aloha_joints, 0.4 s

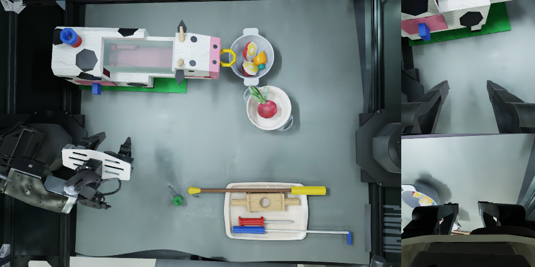R joints -74 33 -24 20 106 22, 373 -277 144, -49 19 -85, -10 -98 -16, 27. L joints -24 -21 46 28 74 67, 20 247 133, 47 -8 -88, -20 -98 -2, 55. Camera 9 3 859, 3 5 -100, 0 -100 -5
[-0.411, -0.360, 0.809, 0.497, 1.283, 1.176, 0.90, -1.286, 0.574, -0.419, 0.356, 1.843, 0.381, 0.43]

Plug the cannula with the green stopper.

[-0.537, -0.208, 0.665, 0.488, 1.271, 1.125, 0.90, -1.286, 0.574, -0.419, 0.356, 1.843, 0.381, 0.44]
